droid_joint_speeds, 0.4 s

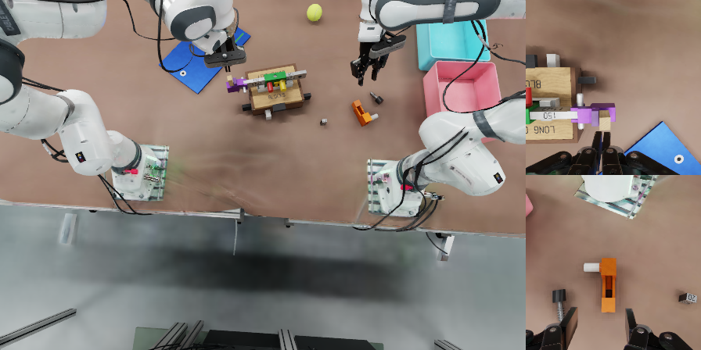R joints -54 41 87 -128 -34 94 -149, 332 -350 163, -44 -22 -87, -45 89 0, 50. L joints -62 -10 11 -135 3 126 113, 304 161 237, 0 0 -100, -25 97 1, 2. Camera -246 9 1035, 22 1 -98, 6 -100 0

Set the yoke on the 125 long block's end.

[0.17, 0.11, -0.26, -0.02, -0.15, 0.14, 0.05, 0.42, 0.00, 0.00, 0.00, 0.00, 0.00, 0.00, 0.00, 0.97]
